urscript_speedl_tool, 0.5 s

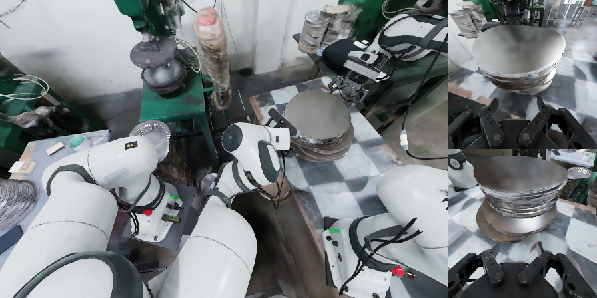R 439 648 565, -50 75 -42, -65 -1 76, 90. L 179 626 375, 57 72 39, 54 2 -84, 90. Camera 708, -9 87 49, 99 10 0

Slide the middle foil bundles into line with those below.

speedl(in_tool([0.000, 0.000, 0.001, 0.00, 0.00, 0.00]), a=5) # right
rq_move(0) # right
speedl(in_tool([0.000, 0.000, 0.000, 0.00, 0.00, 0.00]), a=5) # left
rq_move(0) # left
